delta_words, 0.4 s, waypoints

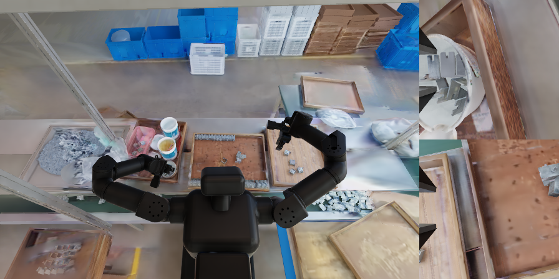R 405 1057 656, -17 98 -11, 25 15 96, 39. L -299 1215 586, 12 91 39, -93 -3 36, 40. Camera 1274, -2 83 56, 100 2 0

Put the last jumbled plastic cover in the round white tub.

R right 0 close 1 L up 48 near 7 tipaway 0
